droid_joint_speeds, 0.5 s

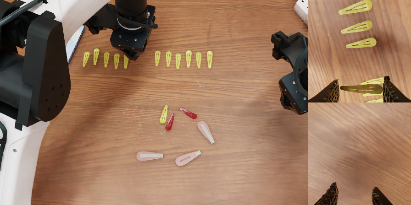R joints 1 91 63 -57 -6 -28, 304 -232 98, 14 9 -99, 51 -86 0, 36. L joints -22 135 118 -73 -4 -102, 433 81 66, 2 6 -100, 98 -19 1, 44. Camera -6 -24 699, 44 8 -90, 7 -100 -6

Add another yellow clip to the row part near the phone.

[0.00, 0.00, 0.00, 0.00, 0.00, 0.00, 0.62, 0.01, 0.04, -0.02, 0.05, -0.01, -0.23, 0.61]
